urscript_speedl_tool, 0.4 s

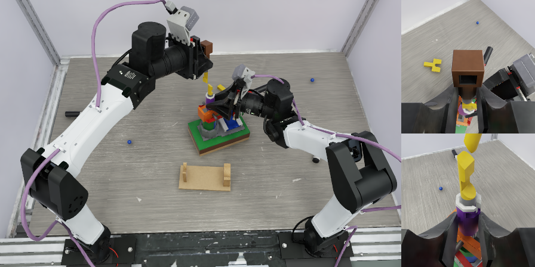R 26 744 547, -94 2 34, 34 2 94, 24. L 8 609 577, 72 27 63, 69 -22 -69, 20. Camera 959, -1 86 51, 100 1 0

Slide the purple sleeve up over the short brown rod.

speedl(in_tool([0.000, 0.000, 0.000, 0.00, 0.00, 0.00]), a=5) # right
rq_move(203) # right
speedl(in_tool([-0.060, 0.050, 0.026, -0.14, 0.26, 0.29]), a=5) # left
rq_move(234) # left
